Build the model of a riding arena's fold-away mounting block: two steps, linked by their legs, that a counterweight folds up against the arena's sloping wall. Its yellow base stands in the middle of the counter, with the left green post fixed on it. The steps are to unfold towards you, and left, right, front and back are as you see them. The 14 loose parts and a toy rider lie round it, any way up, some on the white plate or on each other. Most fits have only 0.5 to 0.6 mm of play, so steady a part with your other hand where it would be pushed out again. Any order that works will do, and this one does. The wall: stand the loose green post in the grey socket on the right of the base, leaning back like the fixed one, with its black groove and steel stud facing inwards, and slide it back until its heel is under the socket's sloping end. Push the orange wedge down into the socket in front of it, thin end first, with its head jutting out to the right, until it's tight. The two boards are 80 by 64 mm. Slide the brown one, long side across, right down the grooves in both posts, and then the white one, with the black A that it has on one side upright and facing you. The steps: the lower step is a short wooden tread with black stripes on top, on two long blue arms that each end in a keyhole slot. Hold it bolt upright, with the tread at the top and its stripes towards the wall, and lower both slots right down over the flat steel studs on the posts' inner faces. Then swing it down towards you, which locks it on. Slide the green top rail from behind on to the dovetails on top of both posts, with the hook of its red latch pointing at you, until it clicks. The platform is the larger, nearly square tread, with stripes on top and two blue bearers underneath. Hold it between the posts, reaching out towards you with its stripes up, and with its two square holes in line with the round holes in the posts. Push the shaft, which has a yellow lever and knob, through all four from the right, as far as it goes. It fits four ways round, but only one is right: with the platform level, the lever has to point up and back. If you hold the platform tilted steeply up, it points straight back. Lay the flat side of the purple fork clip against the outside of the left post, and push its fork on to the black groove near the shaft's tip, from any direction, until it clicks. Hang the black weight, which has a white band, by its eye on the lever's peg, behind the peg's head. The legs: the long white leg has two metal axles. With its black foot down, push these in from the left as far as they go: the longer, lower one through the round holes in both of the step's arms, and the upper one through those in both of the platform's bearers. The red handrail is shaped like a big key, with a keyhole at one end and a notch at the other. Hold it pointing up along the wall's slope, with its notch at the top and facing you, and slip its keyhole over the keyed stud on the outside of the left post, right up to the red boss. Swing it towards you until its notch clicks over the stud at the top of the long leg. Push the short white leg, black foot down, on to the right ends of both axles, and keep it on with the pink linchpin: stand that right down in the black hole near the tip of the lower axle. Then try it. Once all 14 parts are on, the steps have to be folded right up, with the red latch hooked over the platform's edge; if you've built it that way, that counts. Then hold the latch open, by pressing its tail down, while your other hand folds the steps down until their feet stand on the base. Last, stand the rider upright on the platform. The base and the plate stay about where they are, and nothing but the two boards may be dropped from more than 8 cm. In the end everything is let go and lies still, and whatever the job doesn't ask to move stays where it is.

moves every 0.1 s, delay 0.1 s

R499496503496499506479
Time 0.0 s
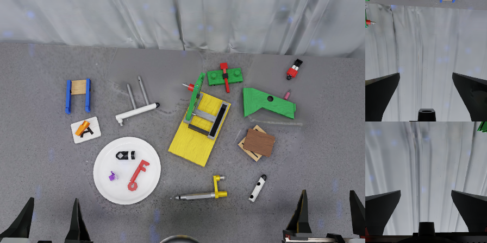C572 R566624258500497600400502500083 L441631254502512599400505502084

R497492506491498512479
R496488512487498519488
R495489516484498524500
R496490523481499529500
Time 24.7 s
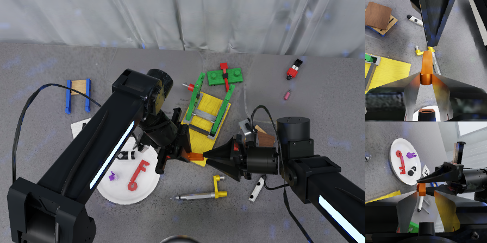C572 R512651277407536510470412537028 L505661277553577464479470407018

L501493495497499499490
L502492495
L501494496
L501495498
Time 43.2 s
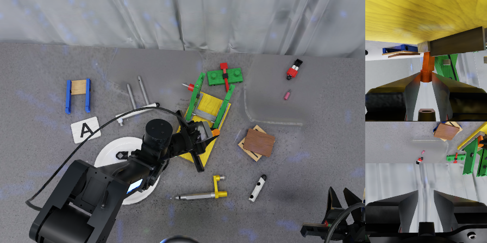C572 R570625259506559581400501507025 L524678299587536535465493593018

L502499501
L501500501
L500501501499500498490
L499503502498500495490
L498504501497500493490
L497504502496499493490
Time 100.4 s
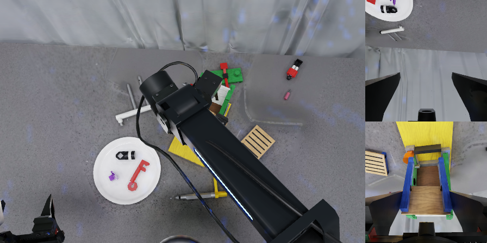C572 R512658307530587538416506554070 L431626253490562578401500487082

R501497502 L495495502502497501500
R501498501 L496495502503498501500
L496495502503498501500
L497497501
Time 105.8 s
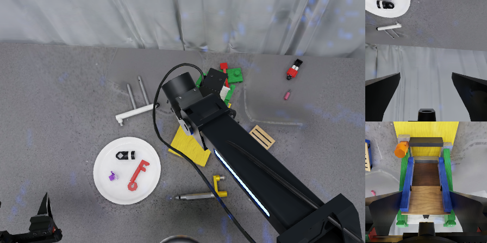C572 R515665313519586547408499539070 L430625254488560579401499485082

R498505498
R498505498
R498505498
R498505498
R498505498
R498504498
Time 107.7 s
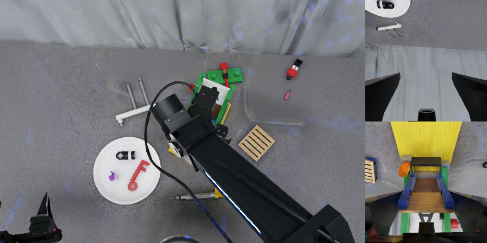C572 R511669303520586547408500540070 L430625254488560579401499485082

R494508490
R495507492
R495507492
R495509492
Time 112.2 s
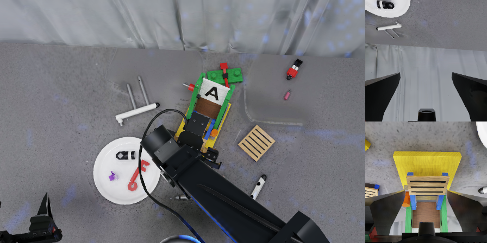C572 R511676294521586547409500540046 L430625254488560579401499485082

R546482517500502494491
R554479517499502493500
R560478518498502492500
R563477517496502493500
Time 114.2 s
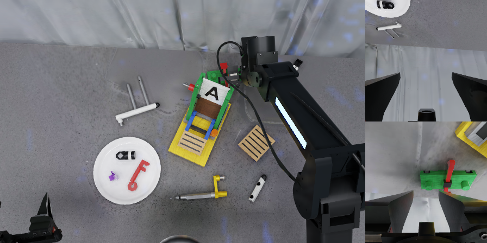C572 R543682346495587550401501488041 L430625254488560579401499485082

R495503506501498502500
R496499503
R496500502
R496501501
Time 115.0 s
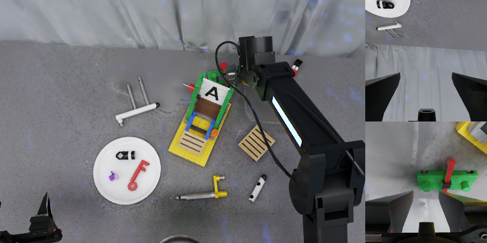C572 R542683347493586550401499486041 L430625254488560579401499485082

hold
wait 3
R500505503
R500509506
R500510505
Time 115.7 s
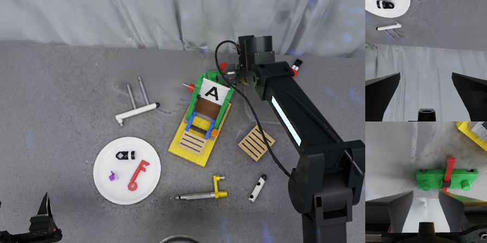C572 R542684349492586551401499486041 L430625254488560579401499485082

R500508503
R500505502
R500506502
R500507502
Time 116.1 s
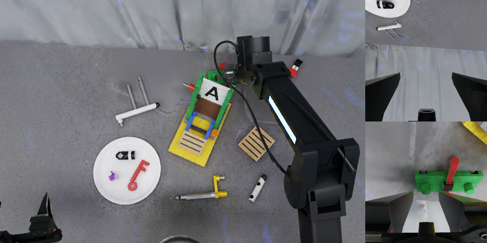C572 R541687350492586551401499486041 L430625254488560579401499485082

R500508502
R500506501
R501503499
hold
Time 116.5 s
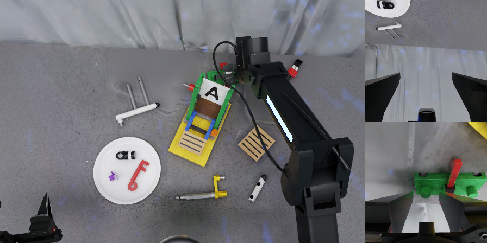C572 R541689351492586551401499486041 L430625254488560579401499485082

hold
hold
R501501499500501499460
R501500499500501499460
R500499500500500500473
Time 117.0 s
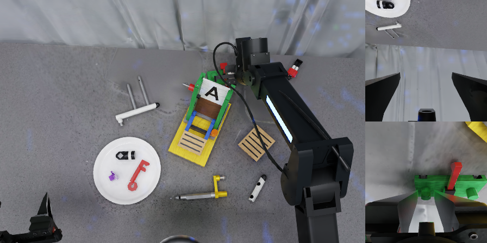C572 R541689351493586550401500486015 L430625254488560579401499485082

R499498501500500500486
R499498501500500500486
R500499501501500500486
hold
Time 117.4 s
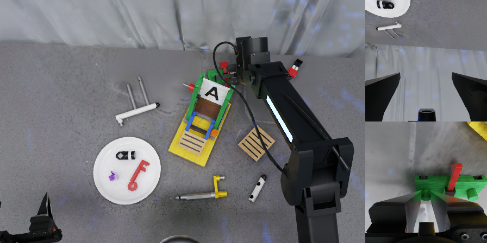C572 R541689351493586550401500486015 L430625254488560579401499485082

hold
R500498501
hold
hold
hold
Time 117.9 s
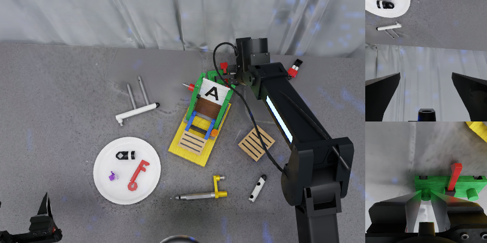C572 R541689351493586550401500486015 L430625254488560579401499485082

hold
hold
R499486501
R499472501
R496457509505502501490
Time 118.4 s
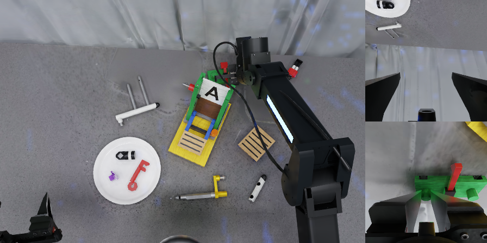C572 R541685351493586550401500486015 L430625254488560579401499485082

R494450517510504502490
R490444522514507504490
R488439524517509505490
R485437512514513507490
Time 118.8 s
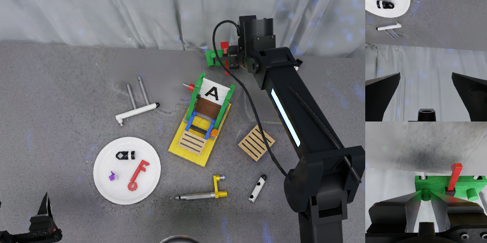C572 R537664358493577564400497492015 L430625254488560579401499485082

R482438498509517508490
R485463469496521506490
R488488446485523504490
R497505436480522500490
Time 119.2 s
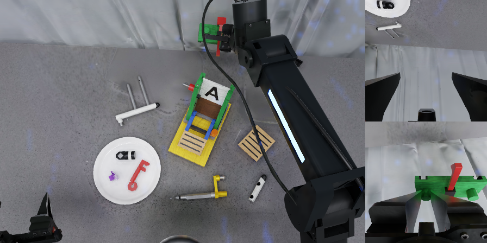C572 R531646350502575566401490514015 L430625254488560579401499485082

R502509437481521498490
R505503449488518497490
R504499460493515497490
R503506477497510498490
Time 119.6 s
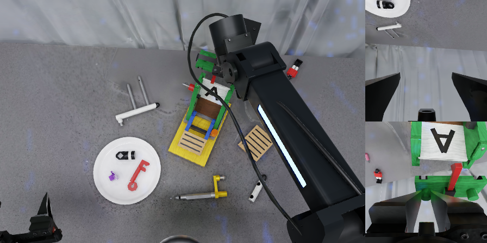C572 R531648331516585550406497534015 L430625254488560579401499485082

R503515488499506499490
R503513496500503499490
R503504500
R503500500
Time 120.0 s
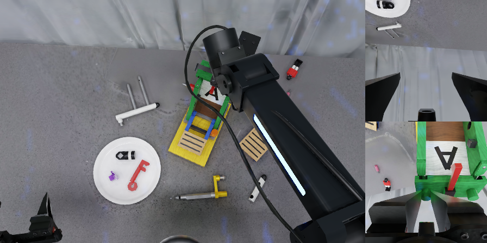C572 R531651328518586548408498538015 L430625254488560579401499485082

R503500499
R503500500
R503500500
R503500499
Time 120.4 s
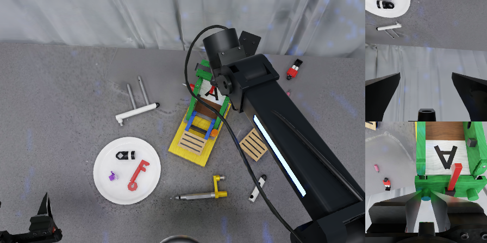C572 R531651328518586548408498538015 L430625254488560579401499485082

R502500499
hold
hold
hold
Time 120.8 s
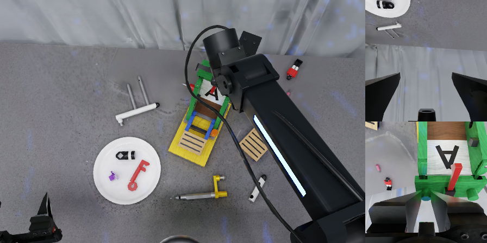C572 R531651327519586548408499539015 L430625254488560579401499485082

hold
R499500498
R497501495499501500490
R497501495
R496500495
R496500494
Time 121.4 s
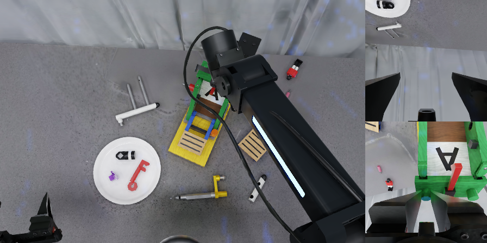C572 R531651326520586547408499540015 L430625254488560579401499485082

R496500494
R496500494
R496500494
R496500493
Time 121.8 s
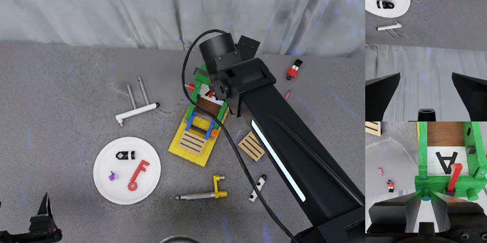C572 R530651324520586547408499540015 L430625254488560579401499485082

R495500493
R495500493
R495500493
R496500494
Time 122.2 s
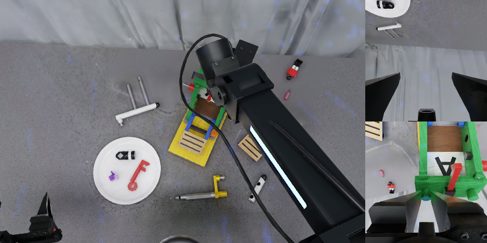C572 R529651321520586547408499540015 L430625254488560579401499485082

R497500496
R497501496
R497501496
R497500497
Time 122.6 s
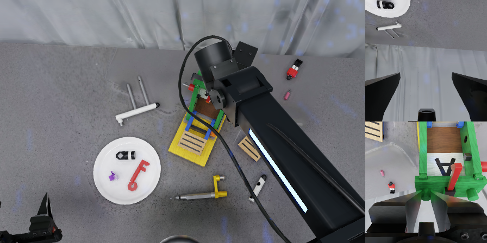C572 R529651321521585548409499541015 L430625254488560579401499485082

R497500497
R497501497
R497500497
R497500497
R498501498
R499501498
R499500498
R499501498
R499501498
R500500500
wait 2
R500500502
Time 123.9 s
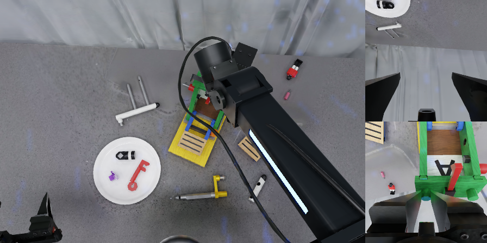C572 R528651320520586546408500540015 L430625254488560579401499485082

R500500504
R500500503
R498501501
R496503499499499501490
R496504498
R497503498
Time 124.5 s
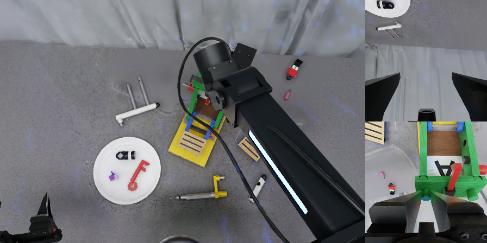C572 R528651320520586546408500540015 L430625254488560579401499485082

R497503498
R499502500
R501501502500500500490
R502500503501501500490
R501500503
R500500503
R500500503
R500500503
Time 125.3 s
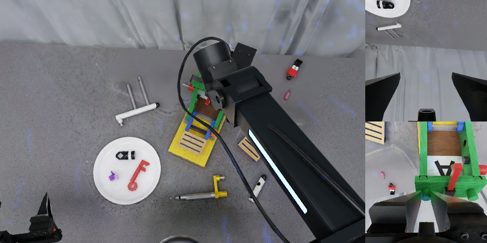C572 R528651320520586546408500540015 L430625254488560579401499485082

R500500503
R500500503
R500500502
R500500502
R500500502
R500500502
R500500502
R500500502
R500500502501500500518
R500500502501500500518
R500500501500500500515
R503502495
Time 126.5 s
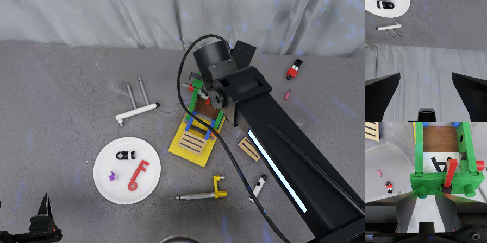C572 R528651322519585549408497540031 L430625254488560579401499485082

R503502495
R502501497
R501500498
hold
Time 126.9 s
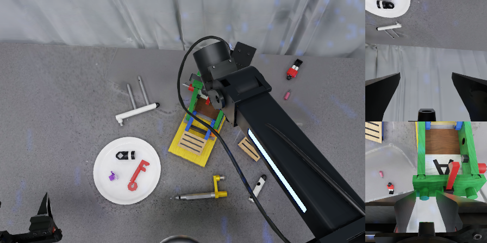C572 R528651321520586547408499540031 L430625254488560579401499485082

hold
R499491495
R496483491
R495478490
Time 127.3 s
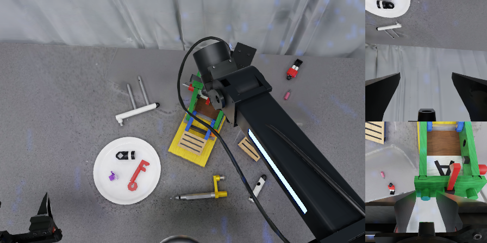C572 R528649319520587546408500540031 L430625254488560579401499485082

R496479491
R500488495
R501495498
R501498500
